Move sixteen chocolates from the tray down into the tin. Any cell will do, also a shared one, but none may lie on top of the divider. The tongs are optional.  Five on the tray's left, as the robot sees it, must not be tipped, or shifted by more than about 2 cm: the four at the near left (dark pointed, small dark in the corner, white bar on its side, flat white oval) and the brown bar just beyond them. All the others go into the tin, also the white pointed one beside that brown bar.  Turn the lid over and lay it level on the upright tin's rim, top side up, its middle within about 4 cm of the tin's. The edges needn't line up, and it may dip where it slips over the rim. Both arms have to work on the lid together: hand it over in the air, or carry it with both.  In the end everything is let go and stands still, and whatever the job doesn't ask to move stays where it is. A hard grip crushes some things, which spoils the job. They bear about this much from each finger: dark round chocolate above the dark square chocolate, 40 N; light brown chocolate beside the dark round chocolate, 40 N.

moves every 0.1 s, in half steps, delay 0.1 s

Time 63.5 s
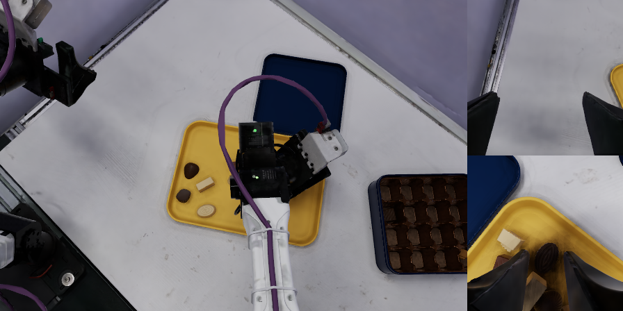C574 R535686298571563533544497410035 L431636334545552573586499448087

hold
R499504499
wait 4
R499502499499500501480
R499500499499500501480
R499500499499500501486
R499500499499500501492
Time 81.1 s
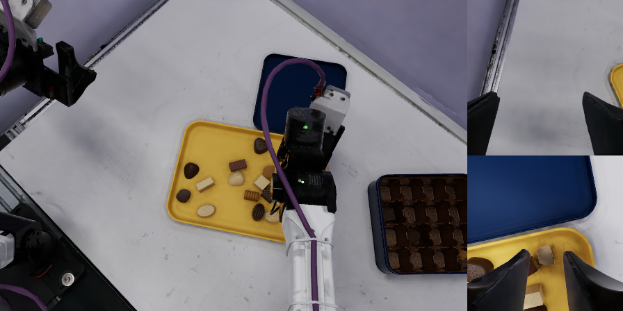C574 R534681309529572563591499459034 L431636334545552573586499448087

R501488501
R501488501
R500488500
R500490500
R500490500
R500490500
R501494499
R500498500497500500500
R501504499496500501500
R501508499493500501500
R499512496493500501500
R500514494
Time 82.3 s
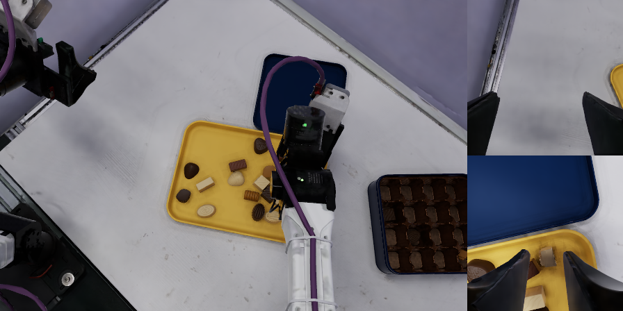C574 R534681310529572563591499459034 L431636334545552573586499448087

R499512493
R500510494
R500512494
R500514494
R500518494
R500520494
R499520496
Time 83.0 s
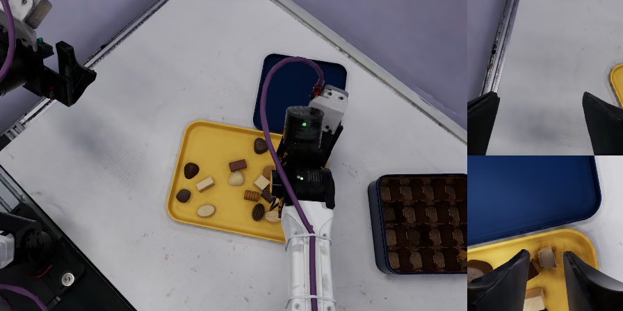C574 R534683310529573561591499459034 L431636334545552573586499448087

R500520497
R500518497
R500516497
R500512497
R500510497
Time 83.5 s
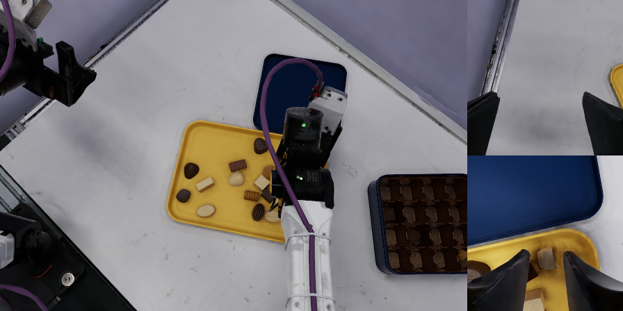C574 R534684310529574561591499459034 L431636334545552573586499448087

R500512497
R500510497
R500512497
R500512497
R500512497
R500512497
R500512497
R500512497
R500512497
R500512497
R500512494
R500510494
R500504497
R501496501
R501494501
